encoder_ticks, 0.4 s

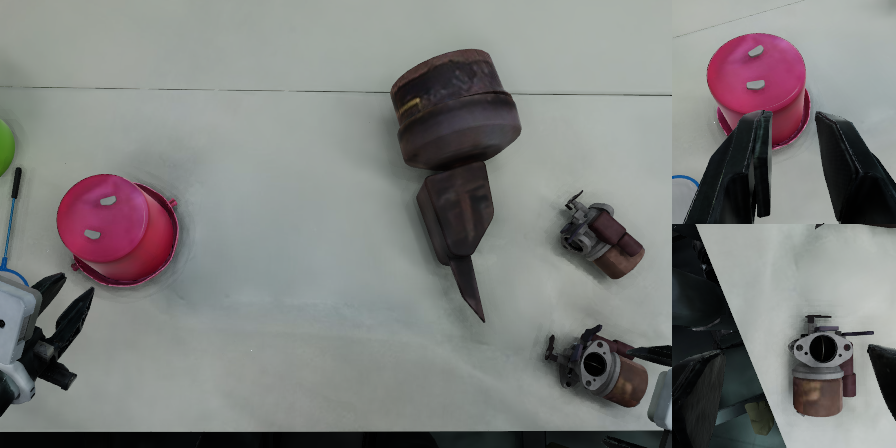R joints 36 -67 -34 -5 23 -5 78, 136 -286 124, 22 54 -81, 93 -36 2, 80. L joints 21 43 36 -46 -44 54 -24, 226 226 151, 76 -29 -58, -38 -93 -3, 26. Camera 159 3 721, 23 -3 -97, 1 -100 3
2456,1283,1656,1995,2309,1987,2937,80,2291,2543,2461,1529,1546,2662,1775,26

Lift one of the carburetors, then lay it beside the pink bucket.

2392,1143,1734,2175,2294,1937,2941,80,2109,2513,2478,1518,1294,2949,2115,26
